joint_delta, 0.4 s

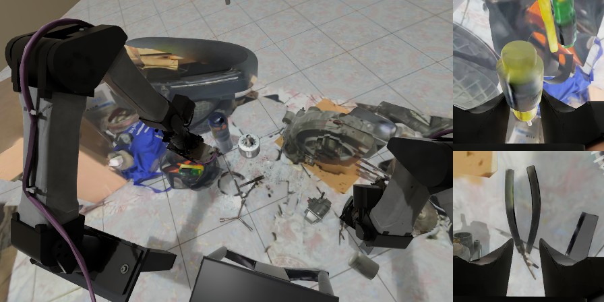R joints 12 178 60 55 19 30, 309 -281 57, 49 -22 -84, -39 -92 1, 33. L joints -3 144 62 1 -5 100, 370 340 203, 16 7 -98, -97 22 -14, 34. Camera 83 -15 821, 43 27 -86, 29 -94 -15

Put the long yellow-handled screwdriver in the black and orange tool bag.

R500500500500500500535 L497559514557493478466
